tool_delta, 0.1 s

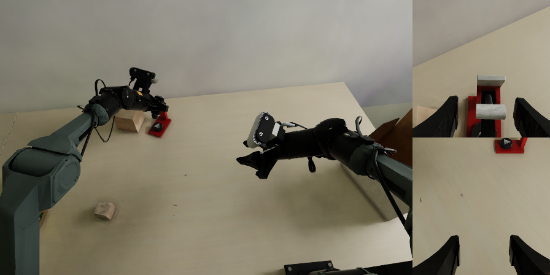R 103 532 322, -65 71 29, 40 -1 92, 49. L -175 603 563, 24 75 61, 93 1 -37, 51. Camera 723, 0 82 57, 100 0 0

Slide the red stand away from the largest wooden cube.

R500500500500500500501 L496501517500499500501
